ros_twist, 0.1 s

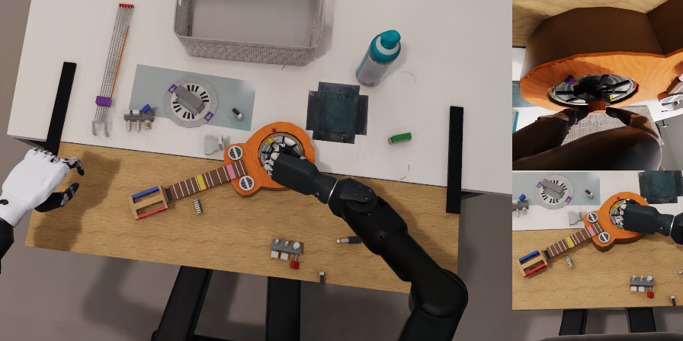R 547 -55 68, 69 25 -68, -25 96 11, 18, tips -16 96 167, -15 140 177, -33 104 137, -39 104 115, -53 104 115. L 405 331 175, 5 -52 -85, 91 -33 25, 21, tips 42 110 147, 41 159 145, 50 116 106, 63 116 91, 86 113 82. Camera 297 -33 1038, 20 3 -98, 14 -99 0

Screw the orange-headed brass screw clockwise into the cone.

right_twist: {linear: {x: -0.040, y: 0.002, z: 0.002}, angular: {x: 0.01, y: -0.05, z: -0.27}}
right_gripper: {position: 0.000}
right_thumb: {thumb_x: 0.000, thumb_y: 0.000, thumb_z: 0.000}
right_index: {index_x: 0.000, index_y: 0.000, index_z: 0.000}
right_middle: {middle_x: 0.000, middle_y: 0.000, middle_z: 0.000}
right_ring: {ring_x: 0.000, ring_y: 0.000, ring_z: 0.000}
right_little: {little_x: 0.000, little_y: 0.000, little_z: 0.000}
left_twist: {linear: {x: 0.000, y: 0.000, z: 0.000}, angular: {x: 0.00, y: 0.00, z: 0.00}}
left_gripper: {position: 0.022}
left_thumb: {thumb_x: 0.000, thumb_y: 0.000, thumb_z: 0.000}
left_index: {index_x: 0.000, index_y: 0.000, index_z: 0.000}
left_middle: {middle_x: 0.000, middle_y: 0.000, middle_z: 0.000}
left_ring: {ring_x: 0.000, ring_y: 0.000, ring_z: 0.000}
left_little: {little_x: 0.000, little_y: 0.000, little_z: 0.000}
